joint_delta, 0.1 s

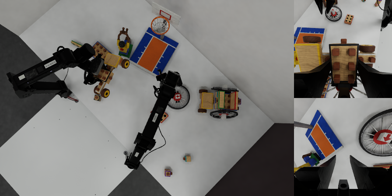R joints 21 122 120 -65 -11 47, 460 -90 116, 25 32 -91, -35 -85 -39, 42. L joints -15 71 69 -64 29 49, 244 151 193, 20 -57 -80, -94 -34 0, 63. Camera 244 -179 1233, 8 7 -99, 71 -70 0

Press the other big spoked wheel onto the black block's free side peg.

R472525541400661557499 L500500500500500500459
